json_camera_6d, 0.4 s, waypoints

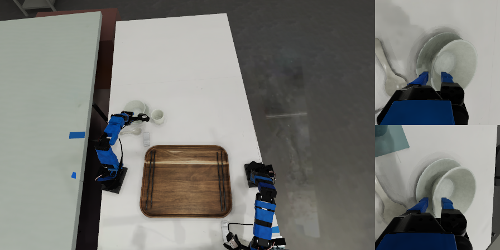R 221 508 694, -10 85 52, -19 50 -85, 22. L -282 -45 989, 7 -4 100, 10 -99 -5, 21. Camera 912, -2 -46 -89
{"right": {"position": [0.221, 0.508, 0.694], "rotation": [0.976, 0.185, -0.115, -0.194, 0.496, -0.846], "gripper": 0.022}, "left": {"position": [-0.282, -0.045, 0.989], "rotation": [-0.992, -0.107, 0.069, 0.104, -0.993, -0.050], "gripper": 0.021}}

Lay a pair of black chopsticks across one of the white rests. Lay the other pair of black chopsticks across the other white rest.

{"right": {"position": [0.190, 0.450, 0.695], "rotation": [0.937, 0.292, -0.192, -0.321, 0.504, -0.802], "gripper": 0.038}, "left": {"position": [-0.246, -0.019, 0.947], "rotation": [-0.963, -0.239, 0.125, 0.237, -0.971, -0.026], "gripper": 0.038}}
